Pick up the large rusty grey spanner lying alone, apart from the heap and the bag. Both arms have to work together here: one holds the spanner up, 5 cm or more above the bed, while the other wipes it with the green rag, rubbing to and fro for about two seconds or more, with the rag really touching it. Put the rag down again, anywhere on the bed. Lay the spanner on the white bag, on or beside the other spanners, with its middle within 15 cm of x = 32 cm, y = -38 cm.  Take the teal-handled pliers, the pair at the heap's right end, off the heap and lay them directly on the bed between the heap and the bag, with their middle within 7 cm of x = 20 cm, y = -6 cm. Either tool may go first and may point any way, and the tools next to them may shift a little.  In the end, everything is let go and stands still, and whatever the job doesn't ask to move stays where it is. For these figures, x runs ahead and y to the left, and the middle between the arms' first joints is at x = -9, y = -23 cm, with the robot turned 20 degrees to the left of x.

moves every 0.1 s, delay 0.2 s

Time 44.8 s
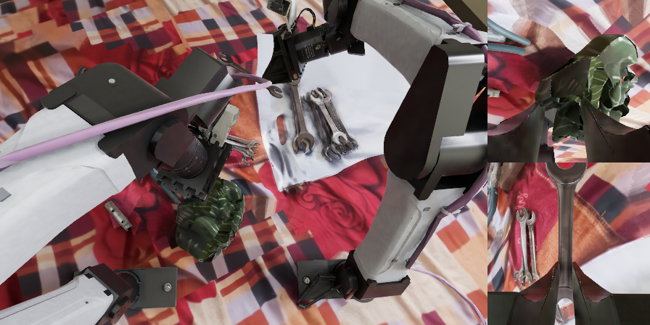C574 R511616336414551506535548580013 L481605270511599504591491459036

L500486507505494500490
L499487506505496500490
L500487506505498499490
L501487506504499499490
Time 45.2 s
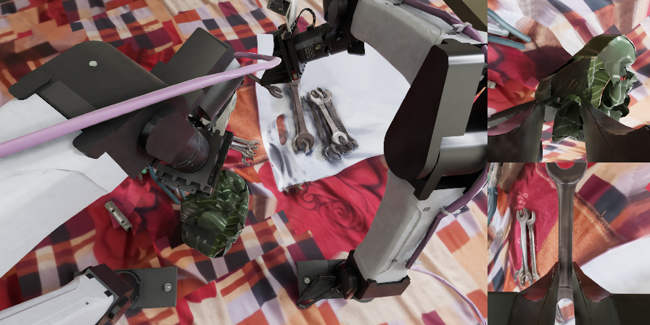C574 R511616336414551506535548580013 L482601271510599508594493467036

L501489505504499499490
L500492503503499499490
L499496501
L500497500
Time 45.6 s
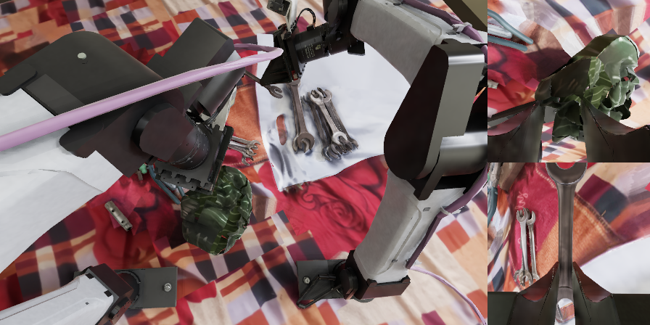C574 R511616336414551506535548580013 L482598273510599511595494468036

hold
hold
hold
hold
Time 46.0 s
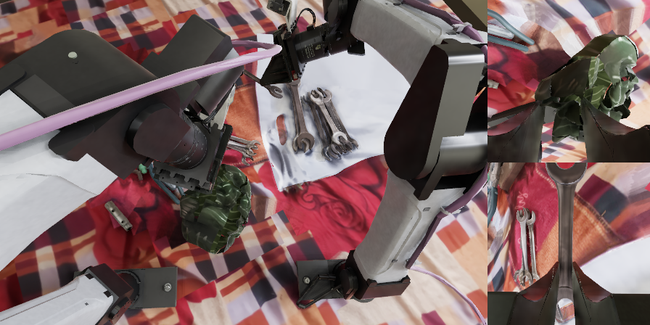C574 R511616336414551506535548580013 L482597273510599513595494469036

hold
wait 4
R500499496 L500500510500493500490
R500497491 L500500519500485500490
R500496487 L500502527499479500490
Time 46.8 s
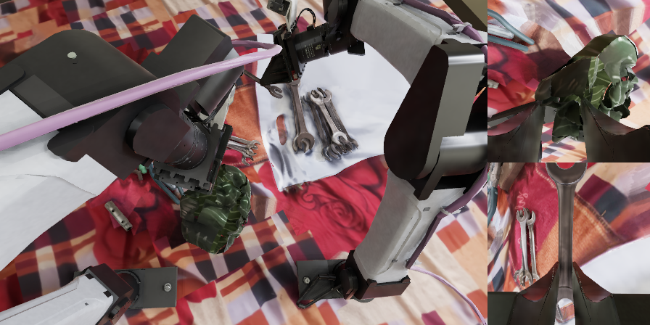C574 R511616336414551506535548580013 L483597273511599513595494469036

R499492485 L498508531498475501490
R499487487 L497510531497474502490
R498485488503500500490 L497509532498473502490
R498486488503500500490 L498508533498473501490
